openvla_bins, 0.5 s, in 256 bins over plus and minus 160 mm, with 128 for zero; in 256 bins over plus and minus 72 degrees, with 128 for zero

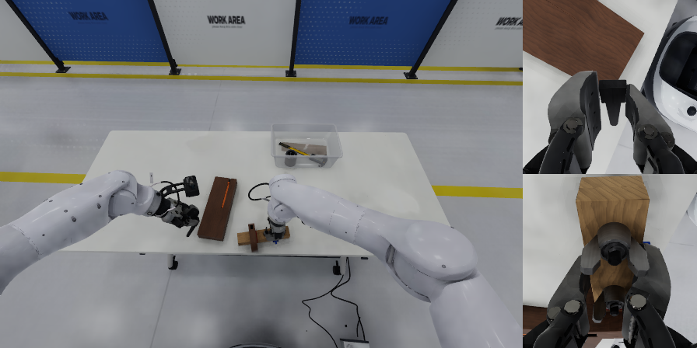R 44 206 778, -8 58 81, 14 81 -57, 37. L -217 150 730, 59 42 69, 38 61 -70, 19. Camera 808, -1 -56 -83

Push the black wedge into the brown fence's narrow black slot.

128 128 128 128 128 128 0 168 118 110 140 146 120 0
